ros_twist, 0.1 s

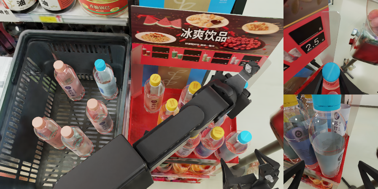R 378 -226 111, 94 1 -34, 1 -100 -1, 99. L 538 -247 227, 35 -74 -58, -90 -43 0, 28. Camera 309 70 870, 39 -10 -92, -24 -97 0

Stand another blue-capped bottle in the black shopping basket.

right_twist: {linear: {x: 0.000, y: 0.000, z: 0.000}, angular: {x: 0.00, y: 0.00, z: 0.00}}
right_gripper: {position: 0.099}
left_twist: {linear: {x: 0.000, y: -0.002, z: 0.026}, angular: {x: 0.00, y: 0.00, z: 0.00}}
left_gripper: {position: 0.000}
